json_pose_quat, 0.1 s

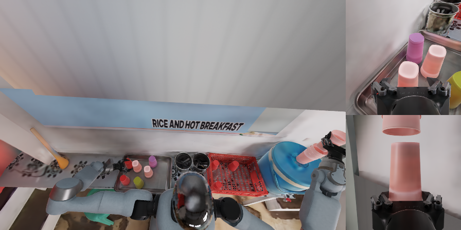R 331 -841 716, 76 -63 15, 64 77 -5, 77. L 323 428 144, 38 -60 -70, -84 -54 0, 88. Camera -77 78 1312, 65 0 -76, 3 -100 3
{"right": {"position": [0.331, -0.841, 0.716], "rotation": [0.709, 0.204, 0.618, -0.273], "gripper": 0.077}, "left": {"position": [0.323, 0.428, 0.144], "rotation": [0.187, 0.809, -0.442, 0.340], "gripper": 0.088}}

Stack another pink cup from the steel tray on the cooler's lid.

{"right": {"position": [0.335, -0.853, 0.699], "rotation": [0.707, 0.206, 0.619, -0.272], "gripper": 0.036}, "left": {"position": [0.328, 0.420, 0.137], "rotation": [0.187, 0.808, -0.444, 0.341], "gripper": 0.089}}
